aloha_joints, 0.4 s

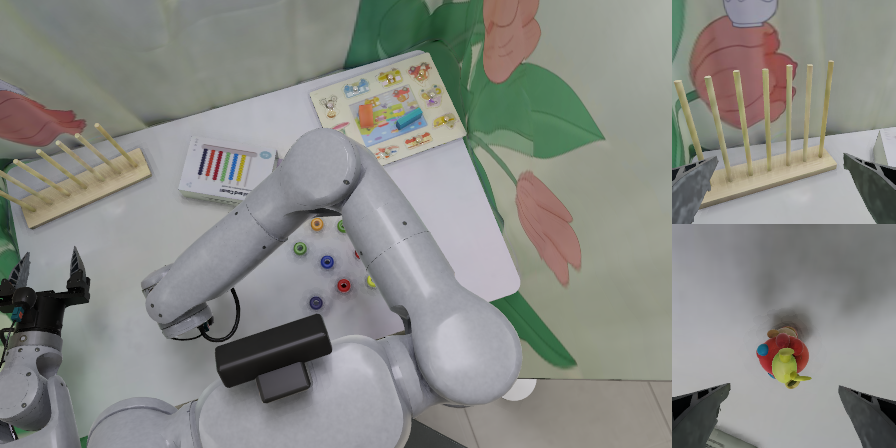R joints -5 -100 -27 -94 -19 15 67, 271 152 100, 28 5 -96, -15 99 0, 65. L joints 142 -56 -122 -122 -41 10 -15, 366 356 219, 94 -17 -31, -18 -98 0, 78. Camera 25 -47 1195, 24 -8 -97, -31 -95 0
[2.473, -0.973, -2.135, -2.130, -0.720, 0.170, -0.263, 1.00, -0.087, -1.753, -0.464, -1.648, -0.331, 0.257, 1.178, 0.82]

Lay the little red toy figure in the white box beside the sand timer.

[2.473, -0.973, -2.135, -2.130, -0.720, 0.170, -0.264, 1.00, -0.084, -1.755, -0.473, -1.661, -0.340, 0.257, 1.169, 0.83]
